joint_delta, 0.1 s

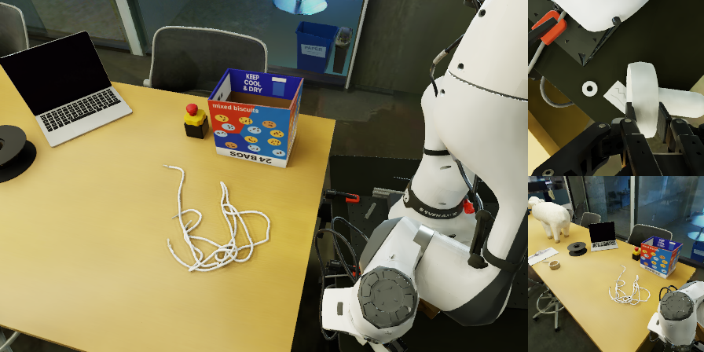R joints 21 5 39 -157 0 146 17, 139 289 83, -20 -19 -96, -68 73 0, 25. Camera 339 521 839, 7 -62 -78, -99 -11 0

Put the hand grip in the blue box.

R493413502522573407420475
